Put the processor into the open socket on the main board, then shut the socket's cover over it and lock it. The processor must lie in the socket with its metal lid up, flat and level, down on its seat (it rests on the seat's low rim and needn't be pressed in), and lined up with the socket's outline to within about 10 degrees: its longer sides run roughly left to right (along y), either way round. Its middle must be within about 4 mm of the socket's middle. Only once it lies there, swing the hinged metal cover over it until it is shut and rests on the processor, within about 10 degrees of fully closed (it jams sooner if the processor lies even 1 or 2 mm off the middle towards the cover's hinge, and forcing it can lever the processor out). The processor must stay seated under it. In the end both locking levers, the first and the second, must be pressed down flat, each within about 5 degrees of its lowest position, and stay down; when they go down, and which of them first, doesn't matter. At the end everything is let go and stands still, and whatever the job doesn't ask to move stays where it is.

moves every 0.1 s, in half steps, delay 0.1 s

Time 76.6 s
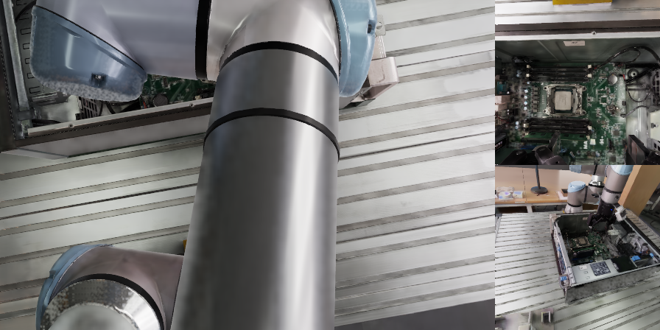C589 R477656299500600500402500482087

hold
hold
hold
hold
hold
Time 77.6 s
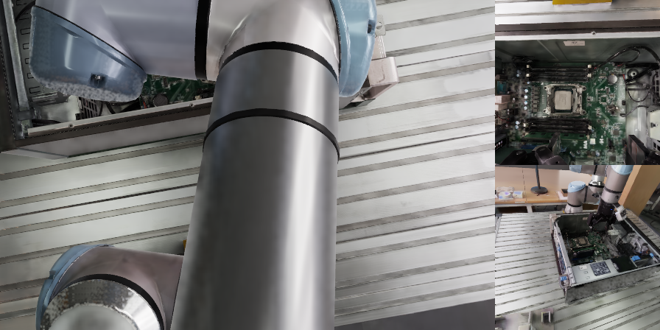C589 R477656299500600500402500482087

hold
hold
hold
hold
hold
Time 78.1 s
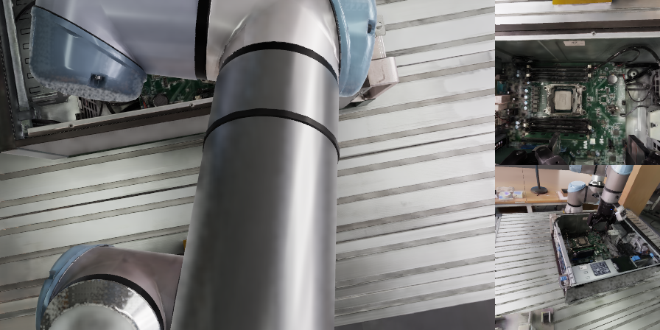C589 R477656299500600500402500482087

done
